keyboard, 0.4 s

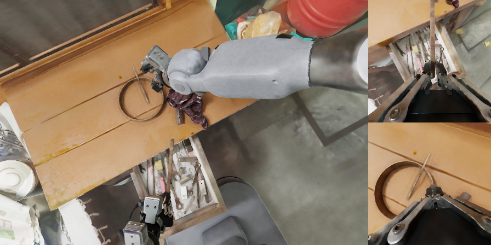R -107 727 272, -40 88 25, 53 0 85, 3. L -51 700 -106, 21 85 48, 98 -19 -11, 12. Camera 751, 0 99 17, 100 0 0

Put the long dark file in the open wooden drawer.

R> d1 r12 w1 z23 L> d3 f101 s8 j7 x12
